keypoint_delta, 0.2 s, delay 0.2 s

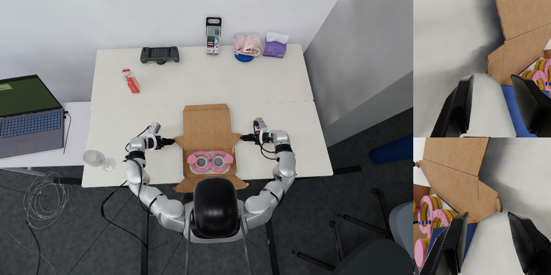R 182 957 310, -75 63 22, 66 66 36, 39. L -172 960 292, 70 65 29, 71 -64 -28, 40. Camera 1016, 0 95 31, 100 0 0

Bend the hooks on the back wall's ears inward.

R481519510505507502500500498 L522521511497502502503496498
